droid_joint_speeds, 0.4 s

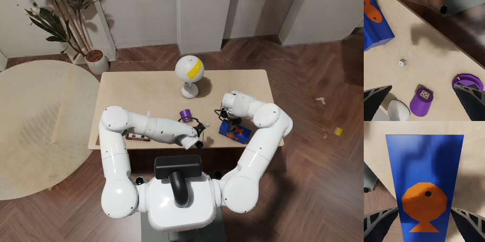R joints 22 -55 -65 -80 65 45 40, 419 -346 85, -12 -22 -97, 86 -51 1, 76. L joints -9 -79 26 -110 -7 44 -40, 381 -99 144, 45 -22 -87, -45 78 -43, 83. Camera -133 0 1251, 47 -3 -88, -6 -100 0

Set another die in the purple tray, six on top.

[0.12, 0.00, -0.18, 0.21, -0.21, -0.27, 0.34, 0.11, 0.00, 0.00, 0.00, 0.00, 0.00, 0.00, 0.00, 0.01]
